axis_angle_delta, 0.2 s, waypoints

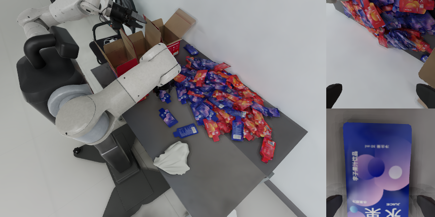R 429 -2 20, 0 0 -100, 100 0 0, 81. L 452 226 374, 73 -48 -49, 6 76 -65, 81. Camera 48 -517 837, 32 45 -83, 81 -59 0

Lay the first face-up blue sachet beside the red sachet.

right position: -0.1 0.0 -0.3; rotation: 0.12 0.56 0.82 0.2; gripper: 8.2
left position: 0.0 0.0 0.0; rotation: 0.53 0.68 -0.50 0.1; gripper: 8.2
